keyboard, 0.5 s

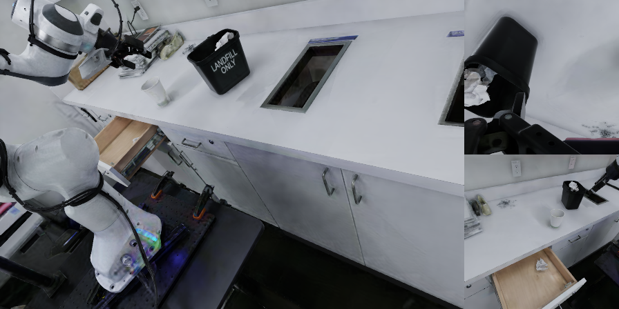R -450 288 854, 31 84 44, -94 20 28, 87. Camera 533, -29 66 69, 91 41 0

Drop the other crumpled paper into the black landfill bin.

> a7 r1 s4
